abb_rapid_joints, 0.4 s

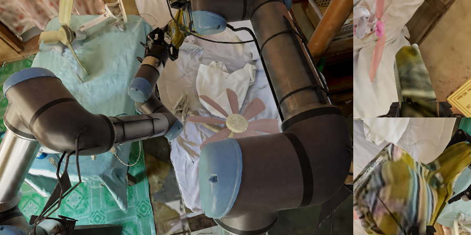R joints 103 -55 60 -124 -83 -13, 791 -23 404, 43 23 -87, -47 88 0, 9. L joints 49 -37 91 -223 -61 36, 792 41 267, 97 -19 -17, 26 71 65, 47. Camera 133 -114 1030, 37 10 -92, 12 -99 -6
T_ROB_R: MoveAbsJ [103.0,-54.8,60.2,-123.9,-82.9,-12.9], vmax, fine, tool0;
T_ROB_R: g_MoveTo 9.4;
T_ROB_L: MoveAbsJ [49.2,-36.7,91.1,-222.9,-60.9,35.9], vmax, fine, tool0;
T_ROB_L: g_MoveTo 47.0;

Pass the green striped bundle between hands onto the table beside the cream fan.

T_ROB_R: MoveAbsJ [103.0,-54.8,60.2,-123.8,-82.9,-12.9], vmax, fine, tool0;
T_ROB_R: g_MoveTo 0.0;
T_ROB_L: MoveAbsJ [49.2,-36.5,90.8,-223.0,-60.9,36.2], vmax, fine, tool0;
T_ROB_L: g_MoveTo 0.0;
